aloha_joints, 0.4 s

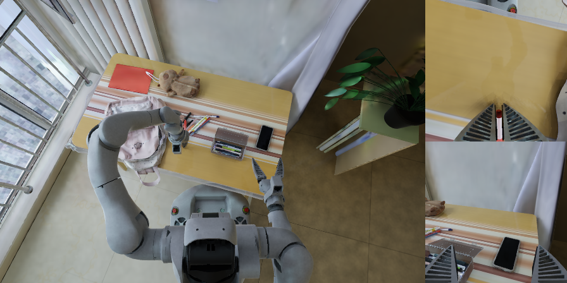R joints -128 3 9 -162 5 -16 6, 335 -265 198, 93 -1 -38, 0 -100 1, 119. L joints -60 24 147 -92 10 -27 -35, 467 158 25, 1 0 -100, 1 100 0, 9. Camera 52 2 1277, 33 -1 -94, -1 -100 1
[-1.045, 0.422, 2.569, -1.605, 0.178, -0.476, -0.604, 0.07, -2.238, 0.061, 0.155, -2.835, 0.094, -0.284, 0.099, 0.99]

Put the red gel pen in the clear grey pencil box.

[-1.126, 0.448, 2.567, -1.652, 0.141, -0.510, -0.638, 0.00, -2.238, 0.061, 0.155, -2.835, 0.094, -0.284, 0.099, 0.99]
